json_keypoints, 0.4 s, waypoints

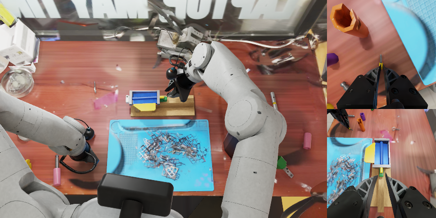R 519 14 122, -10 49 -86, 98 20 0, 25. L 250 275 13, 0 -1 -100, -35 -94 1, 8. Camera 0 -62 1121, 41 7 -91, 17 -98 0
{"right": {"points": [530.8, -45.7, 226.2, 497.0, 9.1, 122.4, 541.2, 18.0, 122.5]}, "left": {"points": [250.0, 275.8, 132.9, 245.4, 261.9, 13.0, 255.2, 288.2, 12.9]}}

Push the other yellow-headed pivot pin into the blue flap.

{"right": {"points": [530.8, -45.6, 226.3, 496.9, 9.2, 122.5, 541.5, 18.1, 122.6]}, "left": {"points": [250.2, 276.1, 179.8, 247.4, 265.9, 59.9, 254.4, 284.7, 59.8]}}
